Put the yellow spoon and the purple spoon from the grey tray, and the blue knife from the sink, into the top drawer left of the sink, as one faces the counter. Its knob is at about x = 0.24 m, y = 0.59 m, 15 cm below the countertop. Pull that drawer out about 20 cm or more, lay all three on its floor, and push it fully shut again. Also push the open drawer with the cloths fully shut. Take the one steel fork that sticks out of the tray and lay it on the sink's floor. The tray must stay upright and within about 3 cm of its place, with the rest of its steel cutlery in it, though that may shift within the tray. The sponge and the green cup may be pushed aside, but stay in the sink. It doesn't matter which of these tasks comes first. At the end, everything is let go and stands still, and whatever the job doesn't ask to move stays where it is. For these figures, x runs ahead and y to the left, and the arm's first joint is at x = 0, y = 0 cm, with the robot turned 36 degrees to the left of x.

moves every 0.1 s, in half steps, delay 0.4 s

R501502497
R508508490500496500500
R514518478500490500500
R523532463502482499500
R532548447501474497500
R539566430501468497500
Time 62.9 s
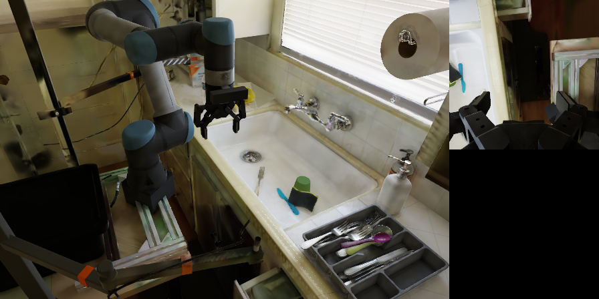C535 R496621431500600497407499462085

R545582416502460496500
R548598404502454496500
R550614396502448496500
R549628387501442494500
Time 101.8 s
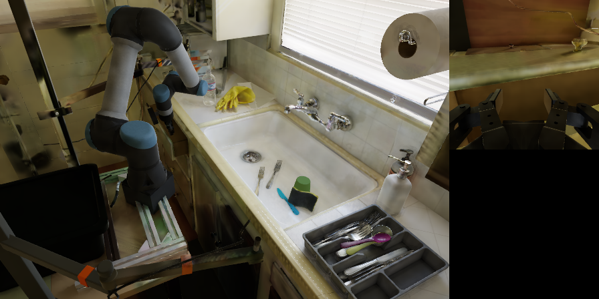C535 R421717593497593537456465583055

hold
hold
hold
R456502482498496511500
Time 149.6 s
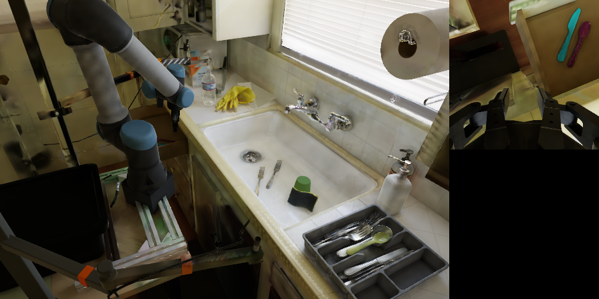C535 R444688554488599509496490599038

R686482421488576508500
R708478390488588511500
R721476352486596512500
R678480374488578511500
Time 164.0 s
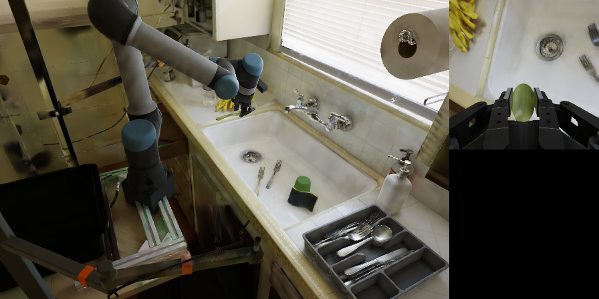C535 R505660542483588544564543437028

R404514512498492511490
R448508506499496506490
R475504502
R488502501
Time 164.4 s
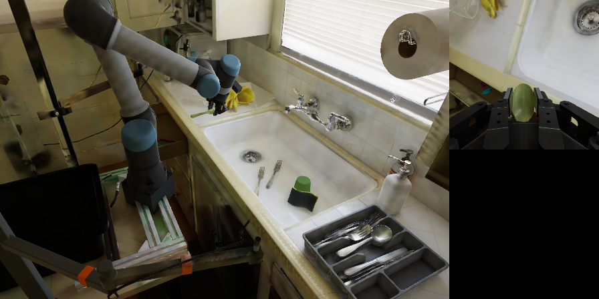C535 R478663548472587541564549441027

R494502502
hold
hold
hold
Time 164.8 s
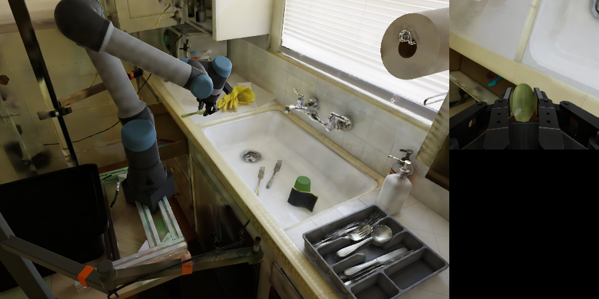C535 R472664549469586540564550442027

R499502506502496499490
R489512522504482495490
R472524548508460487490
R448540579515434480490
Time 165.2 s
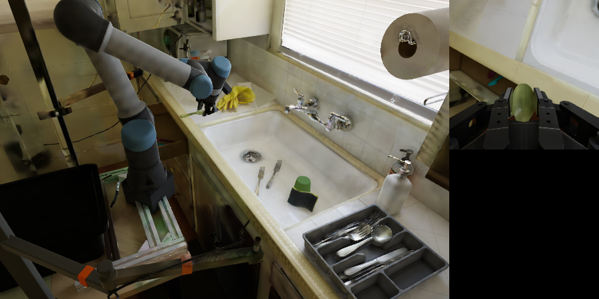C535 R471664549469586540564550442027

R419558609524410471490
R386574631532388466490
R350588646537370462490
R311600649543356461490
R345580613536386471490
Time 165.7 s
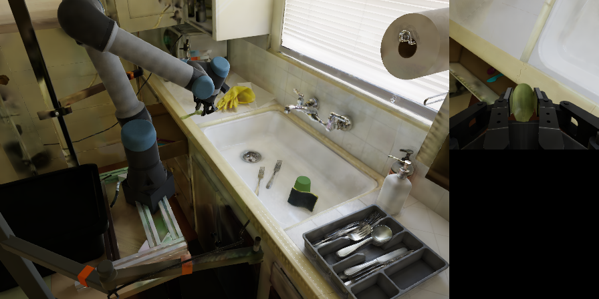C535 R467668556466586538576549457027

R319584604539382471490
R300588590541380475490
R276594580544374475490
R319576558535400481490
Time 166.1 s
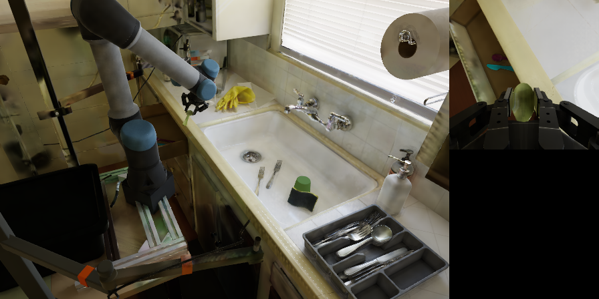C535 R449678573461586532592538511027

R315574544535402484490
R325568527533412485490
R338562518530418487490
R369550510525436490490
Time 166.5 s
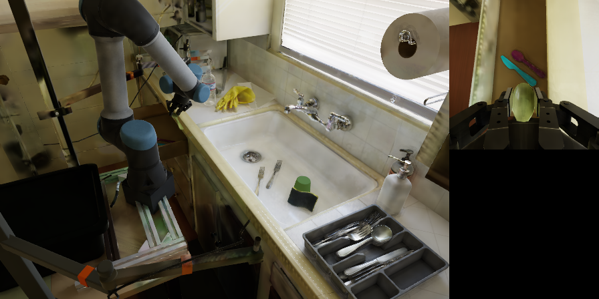C535 R425688583456586525578523559027

R410534506517456493490
R447522504509474496490
R473512504506486498490
R489506502502494499490
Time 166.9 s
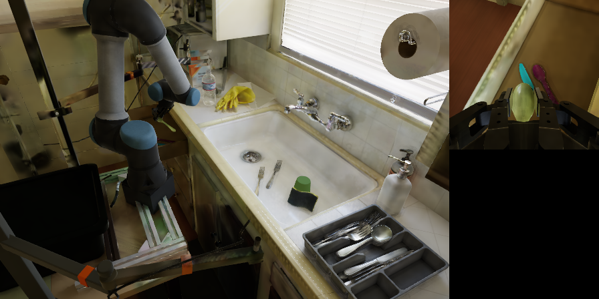C535 R405696586453586520553509584027

R497504502
R499502503
R502502503
R502502503
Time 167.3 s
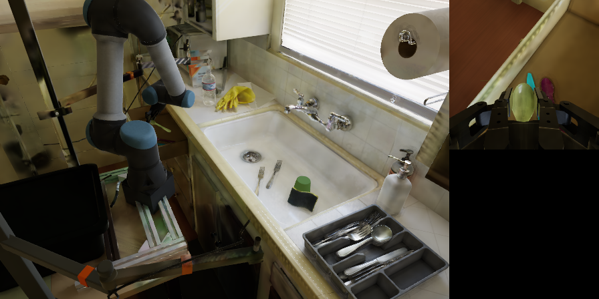C535 R399698587452586518543505590027

hold
hold
hold
R500516500502496499490
R497556499501486494490
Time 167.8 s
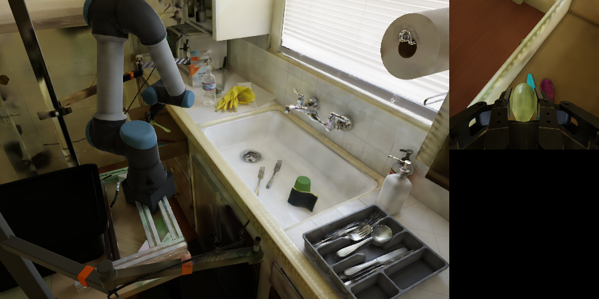C535 R398699587452586518543505590027

R492612496502472489490
R485670489502458482490
R480708477503450479490
R476714468503448479490
R478682464500456483490
R482628471499470488490
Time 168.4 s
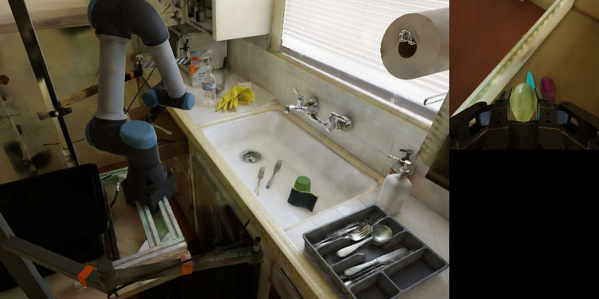C535 R398707587453587515537503593027

R488578479500482493490
R494540487501490497490
R495518493
R498508497
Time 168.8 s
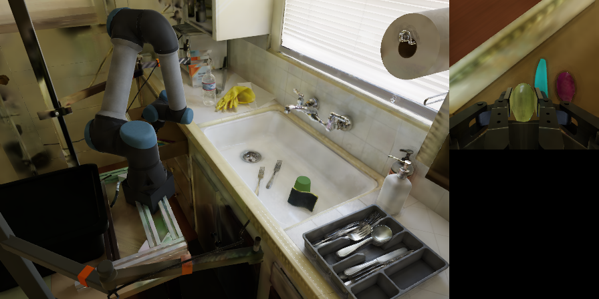C535 R396731584459591507517500598027

hold
hold
hold
hold
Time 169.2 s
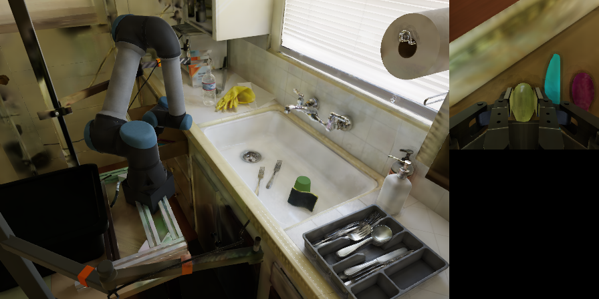C535 R395736582460591506513500599027

R500498500500500500514
R500498500500500500509
R500498500500500500509
R500498500500500500509
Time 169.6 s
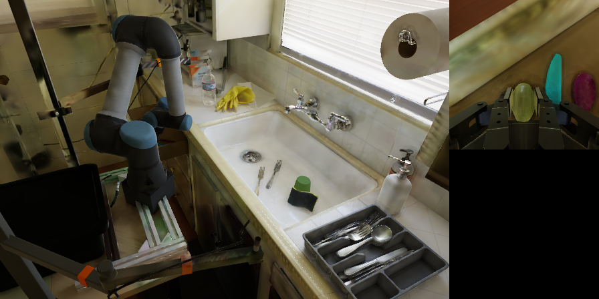C535 R395736582460591506513500599027

R500498500500500500505
hold
hold
hold
